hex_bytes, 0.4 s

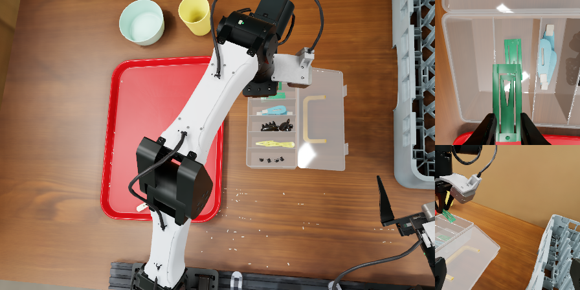R 201 663 77, -29 2 96, 93 -22 29, 94. L -42 761 291, 4 100 8, -4 8 -100, 20. Camera 869, -18 96 20, 98 18 0

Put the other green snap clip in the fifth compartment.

8008008008008008000007FA81E8D17937D2802A57
